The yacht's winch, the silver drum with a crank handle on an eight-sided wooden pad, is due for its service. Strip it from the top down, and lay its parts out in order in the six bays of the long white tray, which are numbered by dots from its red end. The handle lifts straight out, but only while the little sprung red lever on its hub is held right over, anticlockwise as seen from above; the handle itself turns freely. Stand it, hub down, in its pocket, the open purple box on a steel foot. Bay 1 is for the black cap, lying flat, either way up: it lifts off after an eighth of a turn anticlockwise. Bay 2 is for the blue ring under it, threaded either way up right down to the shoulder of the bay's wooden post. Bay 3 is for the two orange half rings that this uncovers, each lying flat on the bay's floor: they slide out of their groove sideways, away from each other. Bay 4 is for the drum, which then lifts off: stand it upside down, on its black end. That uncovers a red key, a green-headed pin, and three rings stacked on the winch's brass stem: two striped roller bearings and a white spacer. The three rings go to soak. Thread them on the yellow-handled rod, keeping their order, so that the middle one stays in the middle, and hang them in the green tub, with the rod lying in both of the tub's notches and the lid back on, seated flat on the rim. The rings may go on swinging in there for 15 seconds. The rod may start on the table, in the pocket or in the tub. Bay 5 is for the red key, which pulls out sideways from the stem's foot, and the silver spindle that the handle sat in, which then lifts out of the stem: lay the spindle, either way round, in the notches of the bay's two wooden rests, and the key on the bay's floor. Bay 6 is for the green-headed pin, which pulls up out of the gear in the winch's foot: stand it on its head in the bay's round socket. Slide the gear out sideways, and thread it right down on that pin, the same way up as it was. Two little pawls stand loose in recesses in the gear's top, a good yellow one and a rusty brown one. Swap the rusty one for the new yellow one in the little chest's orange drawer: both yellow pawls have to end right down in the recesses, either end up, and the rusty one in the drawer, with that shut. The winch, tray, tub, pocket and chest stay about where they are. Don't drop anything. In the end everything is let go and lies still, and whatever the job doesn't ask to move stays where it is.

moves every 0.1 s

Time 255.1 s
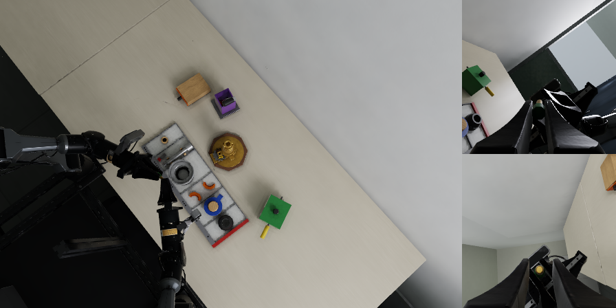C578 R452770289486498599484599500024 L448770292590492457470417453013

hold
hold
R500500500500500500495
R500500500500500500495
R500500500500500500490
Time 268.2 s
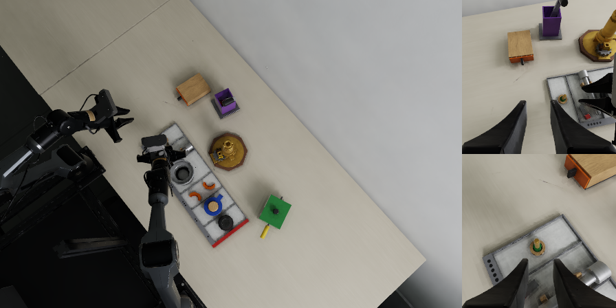C578 R440824326494577563600500509025 L418793345563572530545498411025

R513485478503503500500 L516515517497497506500
R515484479504503500500 L517515518497497506500
R517482475505504500500 L519518519497498508500
R519479469505505500500 L522520522496498509500
R514483479504504500500 L516515517498498506500
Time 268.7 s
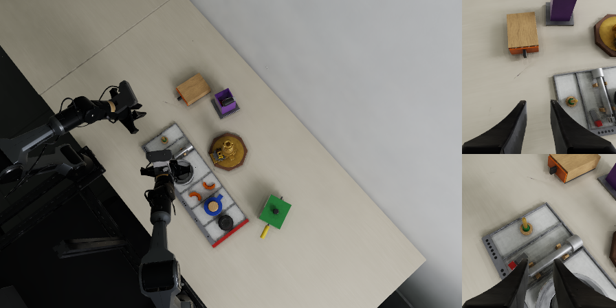C578 R446817314498575566600499504025 L425803353551582525548497412025

R514483479504503500500 L517515516498498506500
R516482475504503500500 L520517518497498507500
R519480469505504500500 L523521522496498509500
R514485478504504500500 L517515516498498506500
R513484478504504500500 L516516514497499507500
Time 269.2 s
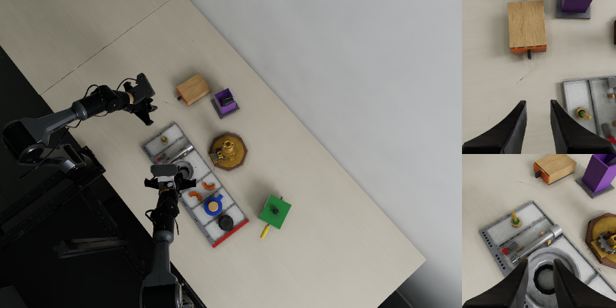C578 R452810304503571570600498498025 L432810360541589522551497414025

R515483474504504500500 L518519515496499508500
R518480468504504500500 L521523518495498510500
R514486477503503500500 L514517512496499508500
R514486477503503500500 L514518512496499508500
R516485473503504500500 L516520514495499509500
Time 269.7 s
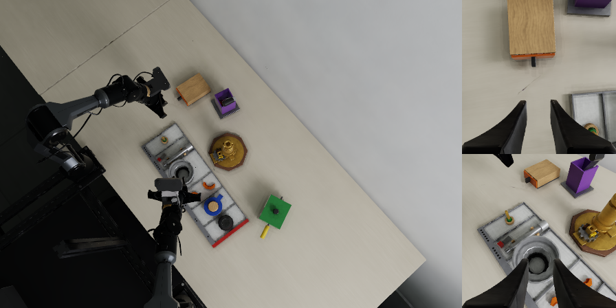C578 R457802293506567574600498493025 L440818367530594516554497416025

R519482467503504500500 L520523517494498511500
R514487476502504500500 L513517511496499508500
R515488475502504499500 L513516511496499509505
R517487471502505499500 L515518514495499510505
R521484465502505499500 L519522517494498511500
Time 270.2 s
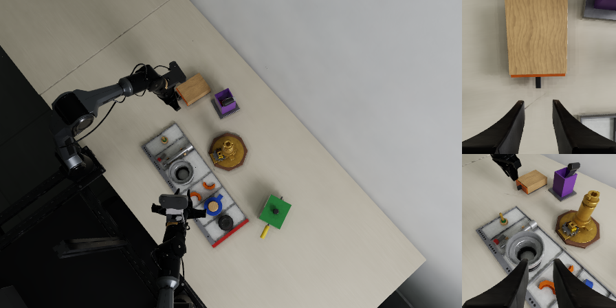C578 R463794282510563577599499488025 L448827375518598509557498418029

R516490474500504499500 L513517511496499508500
R515490474500504499500 L505508503498500505500
R516488470501505499500 L501501498
R518486467501505499500 L500498498
R514490474501504500500 L500498498
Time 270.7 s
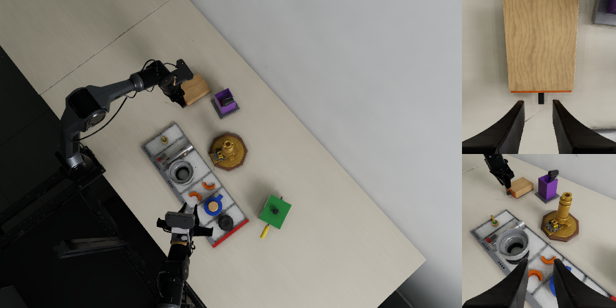C578 R469787270515559579598499482025 L450831377513599507558498418030

R511493478 L500498498
R510494480500502500500 L500499498
R509494481
R507495484500502500500
R506497487
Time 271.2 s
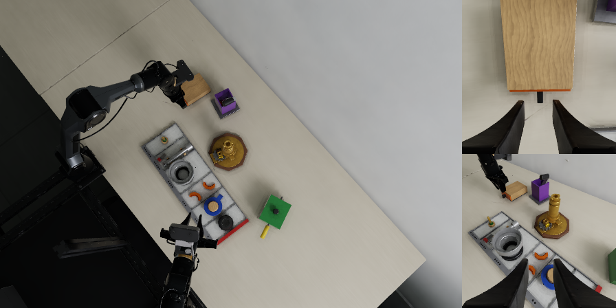C578 R473783263517557580598500479025 L450831377512599507557499418030

R505499489
R504499490499501500500
R503500491
R504500491
R504500492499501500500
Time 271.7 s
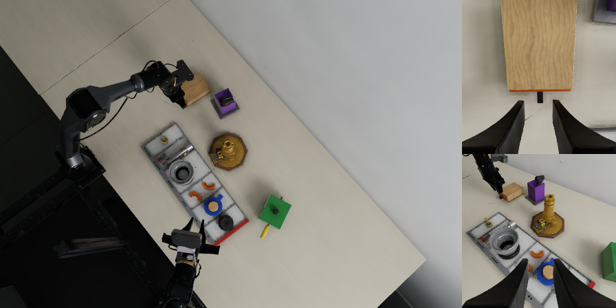C578 R475781260518557580598500478025 L450831377512599507557499418030

R502500494
R501501496
R501502498
R501502499
R500502499
R500502499
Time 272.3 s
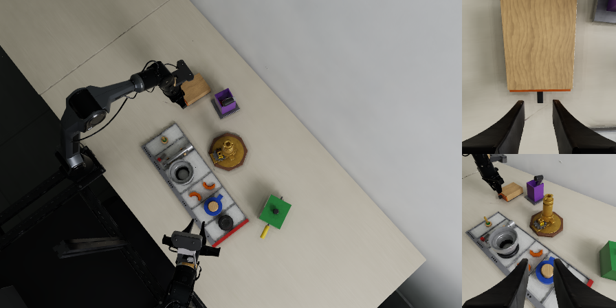C578 R475781259519557580597500477025 L450831377512599507557499418030

R500502499
hold
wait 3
L500508499
L500515499
L499520498
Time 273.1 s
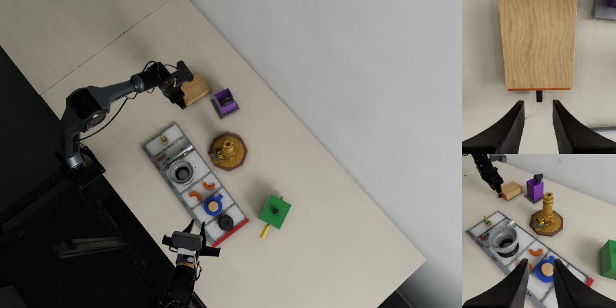C578 R475781258519557580597500477025 L450832376512599507557499418030

L500517499
L501518500
L501517501
L501517501
L500517500
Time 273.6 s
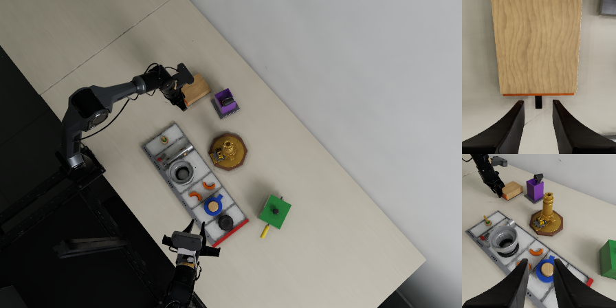C578 R475781258519557580597500477025 L450836376512599507557499418030

L500517500
L501517500
L501516500
L500513500
L500510500
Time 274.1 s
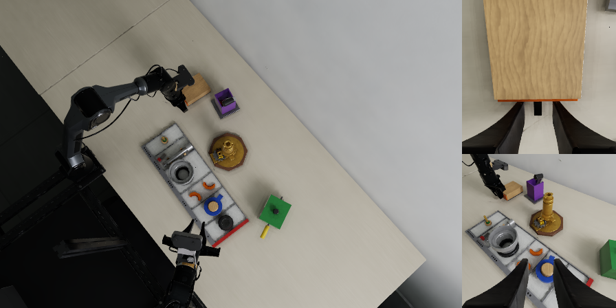C578 R475781258519557580597500477025 L450839376512599507557499418030

L500508501
L500508501
L500508500
L500507501
L500506500
L499504500
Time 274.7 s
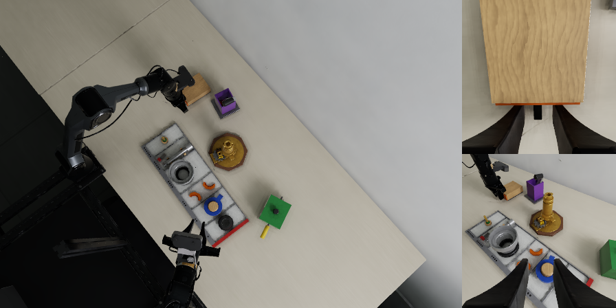C578 R475781258519557580597500477025 L450841376512599507557499418030

L499502500
hold
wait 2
L500500500500500500495
L500500500500500500495
L500500500500500500490
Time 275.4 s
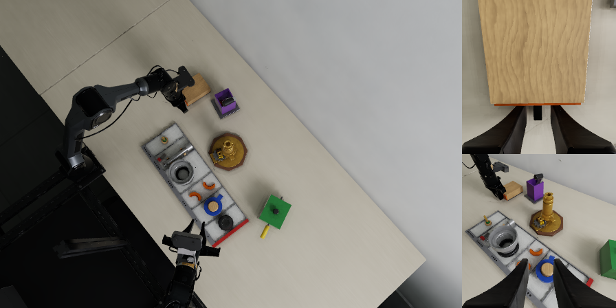C578 R475781258519557580597500477025 L450841376512599507557499418023

L500500500500500500490
L500500500500500500490
L500500500500500500491
L500500500500500500493
L500500500500500500495
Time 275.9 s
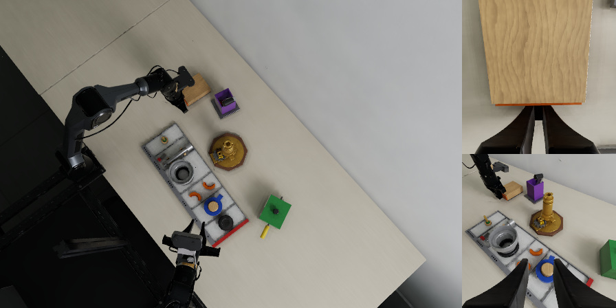C578 R475781258519557580597500477025 L450841376512599507557499418008

L500500500500500500495
L500500500500500500495
L500500500500500500495
L500500500500500500505
hold
hold
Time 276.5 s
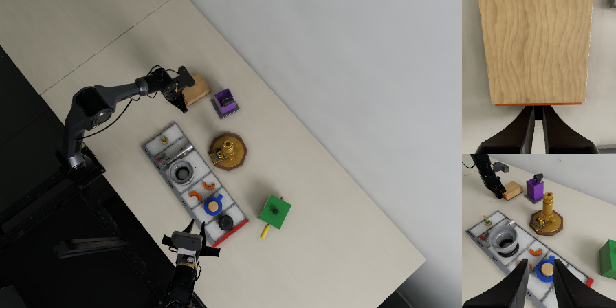C578 R475781258519557580597500477025 L450841376512599507557499418008

hold
L491500494
L483501488
L476501484
L475501483
L481501488
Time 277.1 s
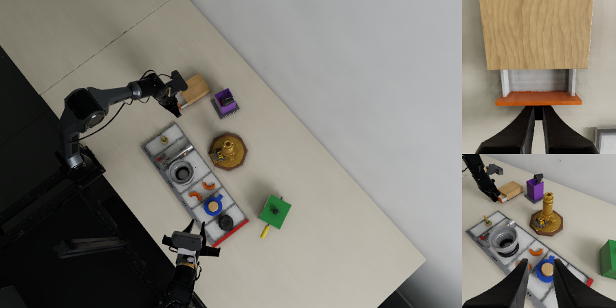C578 R475781258519557580597500477025 L443841371512599507557499418008

L484500490
L485500491
L485500491
L487500492
L489500493
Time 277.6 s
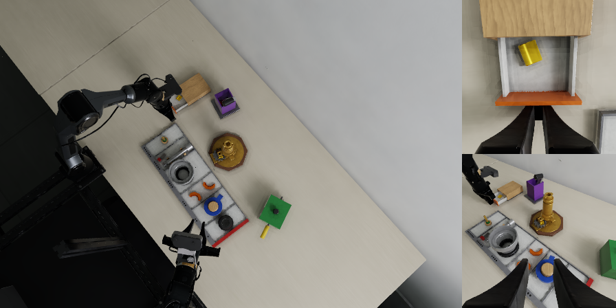C578 R475781258519557580597500477025 L439841368512599508558499418008

L490500494
L490500494
L489500493
L489500493
L492500495
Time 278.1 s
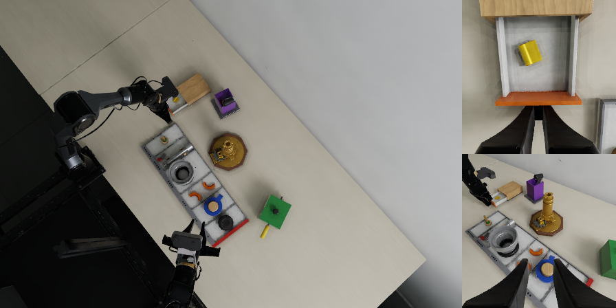C578 R475781258519557580597500477025 L436841366513599508558499418008

L494500497
L496499498
L496499498
L496500498
L496499498
L496499498
L497500498
